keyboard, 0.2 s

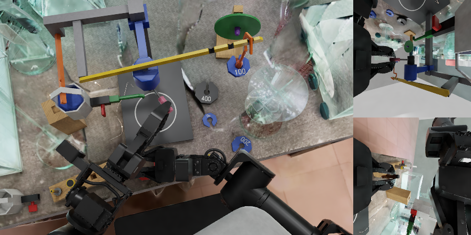R -161 872 85, -99 15 3, 0 -20 98, 14. L -21 700 184, 57 0 82, 0 -100 -1, 12. Camera 977, 0 97 23, 100 0 0

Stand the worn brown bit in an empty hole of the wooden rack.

R> a8 f4 s6 k8 x14 L> x12
